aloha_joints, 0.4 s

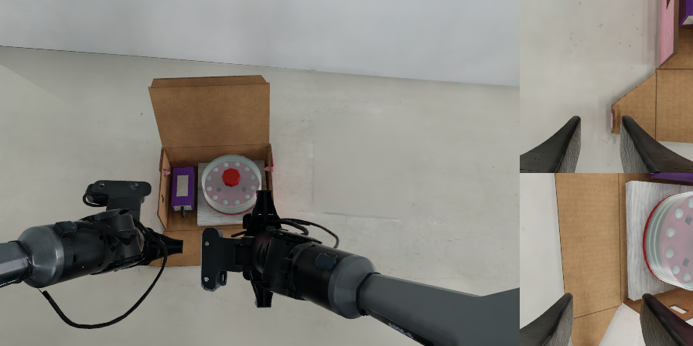R joints 56 103 -58 -34 25 -13, 270 12 78, 44 23 -87, 88 7 46, 44. L joints -38 92 -37 36 39 -71, 252 212 60, 31 23 -92, 14 -97 -19, 25. Camera 21 -21 713, 51 5 -86, 9 -100 0
[-0.660, 1.608, -0.652, 0.633, 0.672, -1.245, 0.26, 0.986, 1.801, -1.009, -0.585, 0.429, -0.235, 0.45]

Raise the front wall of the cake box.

[-0.661, 1.617, -0.647, 0.638, 0.653, -1.249, 0.26, 1.018, 1.739, -0.850, -0.974, 0.305, 0.106, 0.44]
